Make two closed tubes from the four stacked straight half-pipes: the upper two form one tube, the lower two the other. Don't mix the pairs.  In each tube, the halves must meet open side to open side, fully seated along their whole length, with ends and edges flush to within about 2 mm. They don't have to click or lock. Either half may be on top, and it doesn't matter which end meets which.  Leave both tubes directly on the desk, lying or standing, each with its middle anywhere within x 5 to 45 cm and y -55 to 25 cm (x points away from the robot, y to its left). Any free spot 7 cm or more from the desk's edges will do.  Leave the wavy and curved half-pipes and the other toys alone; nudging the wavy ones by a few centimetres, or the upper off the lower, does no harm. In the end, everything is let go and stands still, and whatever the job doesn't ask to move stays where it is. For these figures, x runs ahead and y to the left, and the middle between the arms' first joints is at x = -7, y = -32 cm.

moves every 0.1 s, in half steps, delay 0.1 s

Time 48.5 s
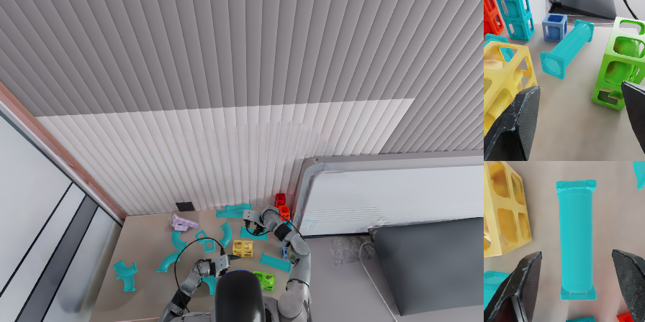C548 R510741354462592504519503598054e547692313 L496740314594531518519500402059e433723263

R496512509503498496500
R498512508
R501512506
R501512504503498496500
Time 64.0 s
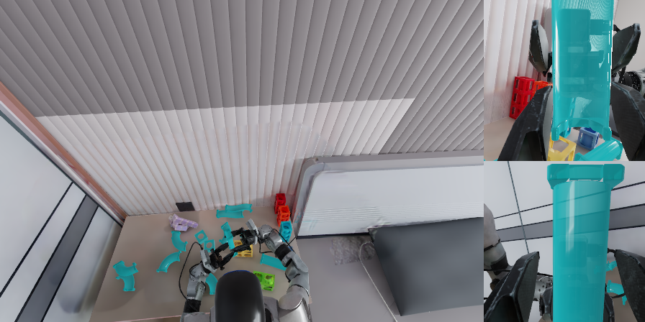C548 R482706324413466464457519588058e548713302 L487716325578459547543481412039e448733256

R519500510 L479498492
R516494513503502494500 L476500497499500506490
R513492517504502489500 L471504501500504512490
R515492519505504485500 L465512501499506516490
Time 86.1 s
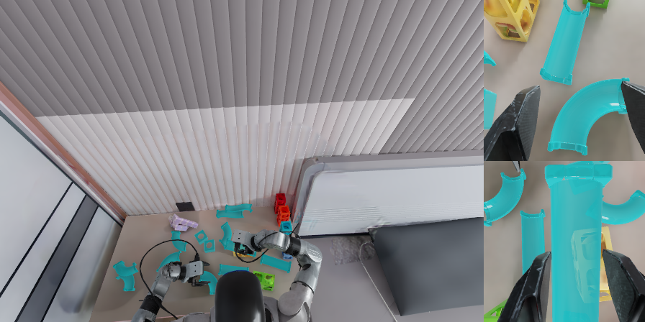C548 R492725327440579511518500598038e556693309 L462742306577562514514505401059e419702254

R474514475 L485498495500494488500
R480516478 L485498495501494486500
R478516475500498502490e494506501 L483496493500494488500
R485512481e500498500 L487498495500494490500
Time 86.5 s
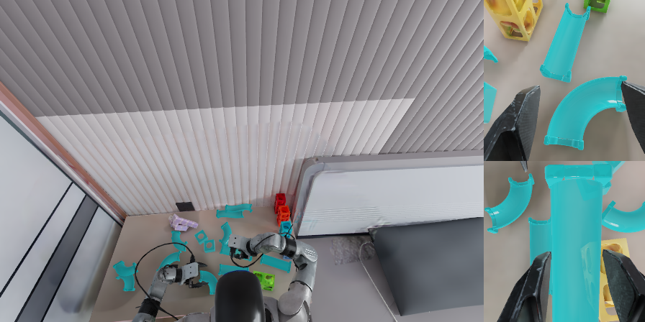C548 R487728323439578511517500599038e553696309 L459742305581557516517504402059e420703252

R485516481498498500490 L487496495500494490500
R485518481496498499490 L485498495500492488500
R485522481497498495490 L483498493501492486500
R487524483497500495490 L483498493501492486500
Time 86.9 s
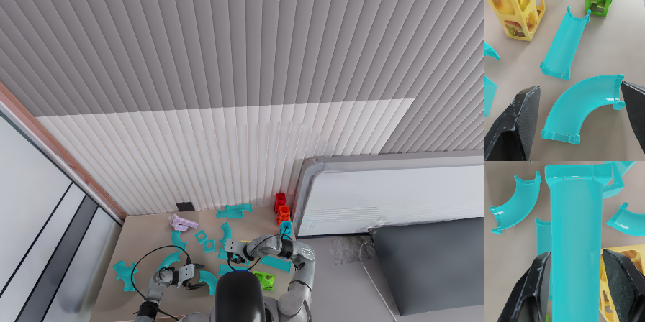C548 R485731320440579510515500599038e552696310 L457742304583552519520503402059e420704250

R485528481495500493490 L483496493501492486500
R487526481495500493490e483502505 L483496493500492488500
R488528479495500493490e485500505 L483498493500492488500
R492518486 L489498496500494490500
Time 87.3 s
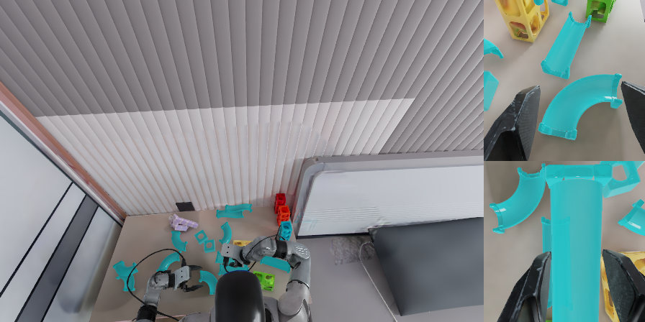C548 R483736317444582509514500599038e548698311 L455741303586546522524503403059e421706249

R496518489497500495490 L489498496500494490500
R498518489497498493490 L489498494500494492500e496490497
R498520489496498491490 L489496496500494490500e496488499
R500520490496498491490 L489498492498494491500
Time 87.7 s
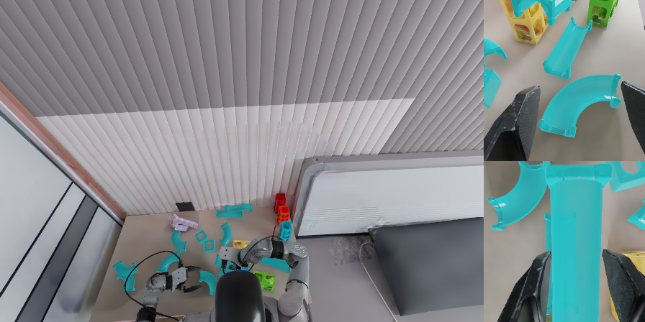C548 R482739316447585508514500599038e546698312 L453741303588542524526503403059e422707248

R500518492495500493490 L491500494498494489500
R500518490497500493490 L491500494500496492500
R500516492497500493490 L491500494500496492500
R500514490497498495490e493494505 L491500494499496494500
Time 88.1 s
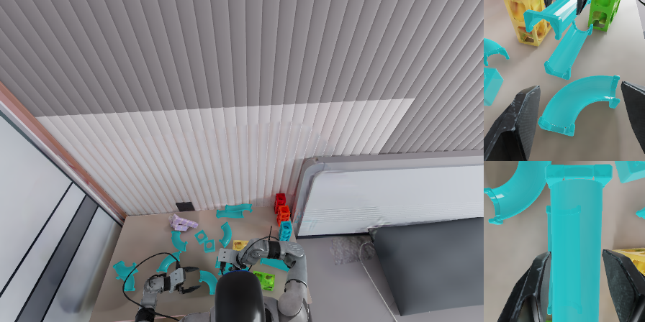C548 R482743315452587507513500599038e544698312 L452740303589538526528502404059e421706248

R500512492497500495490e493492505 L493498495499494494500e496490499
R498510491496500497490 L493500495497494493500e496488499
R498510489494500497490 L493500495497496493500
R498508491 L493500497497496493500
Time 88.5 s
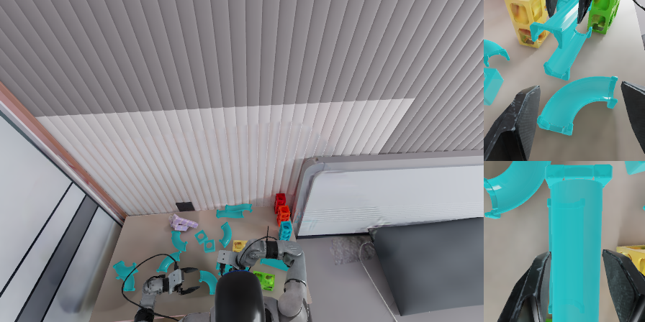C548 R483745314456589506512499599038e542697312 L451740302590535527529501404059e421705248

R500508492496500497490 L493500497499496496500
R499508494497500495490 L493500495499496496500
R499510494 L493500495499496496500
R500510492497500495490 L493500495497494495500
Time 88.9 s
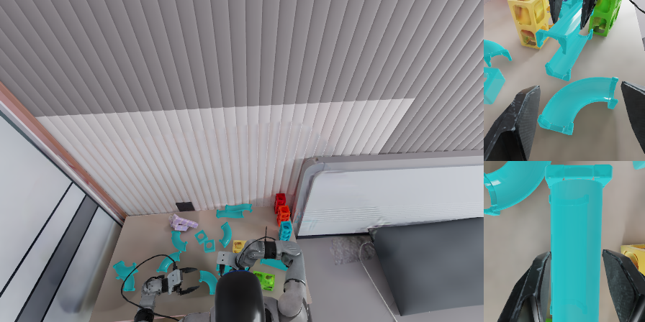C548 R483747314458591505512500599038e541698313 L451740302590534528529501404059e421705249

R501510494 L493500495497494495500e496490501
R502510492497498495490 L493500497499496494500e495488503
R501508494 L493502495499496494500
R501506494 L494502497499496496500
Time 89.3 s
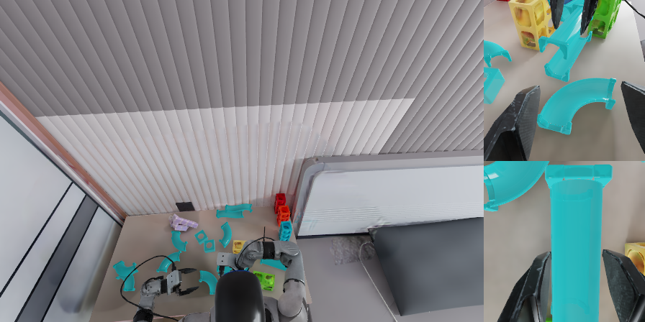C548 R483748313461592505511500599038e540698313 L450739302590531529530501405059e421705249

R499502496 L495502495
R496500497e500494502 L495502495
R496500497e500494502 L494502497
R497498495 L496502497
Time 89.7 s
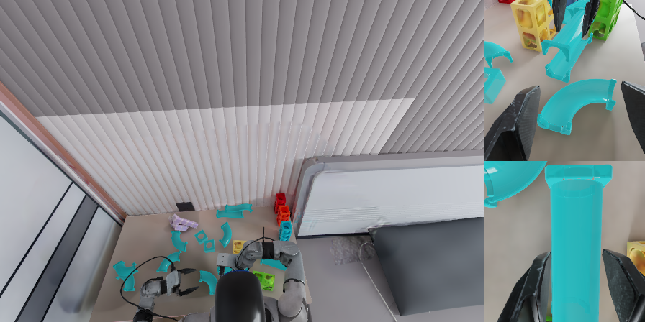C548 R484749313462592505511499599038e540698313 L450739301591530530531500405059e421704249

R497500493
R497498495
hold
hold
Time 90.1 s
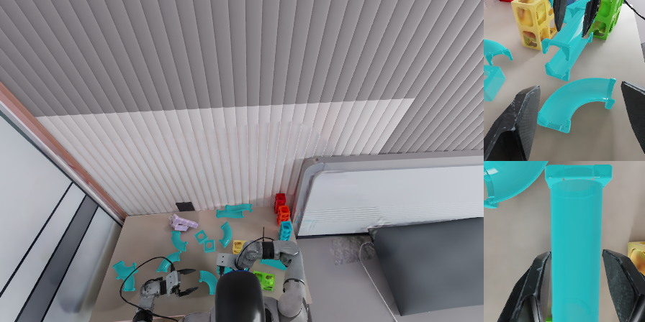C548 R483749313462592504511500599038e540697313 L450739301590530530532500405059e421704249

hold
hold
hold
R500510498498500498490
R500520498
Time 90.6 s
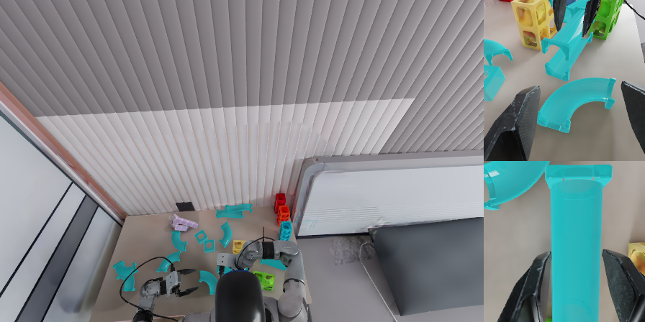C548 R483749312461592504511500599038e540697313 L450739301590530530532499405059e421704249

R500524500
R502524502
R502520502
R502520502
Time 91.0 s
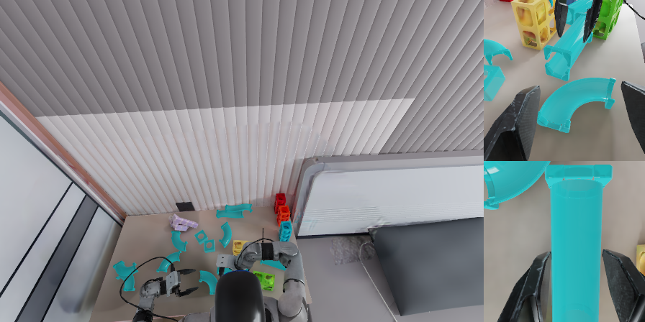C548 R483752312461592502511502599038e540699312 L450739301590530530532499405059e421704249

R502520502
R502520502
R502518502
R504516501
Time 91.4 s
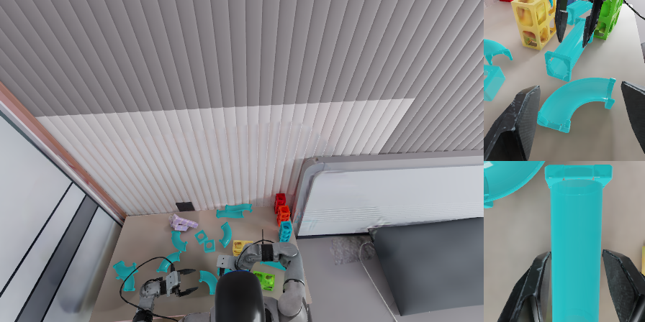C548 R483755312461592503511502599038e540700312 L450739301590530530532499405059e421704249

R506516499501502496490
R511518496499502494490
R515522495498502491490
R522526494498500489490
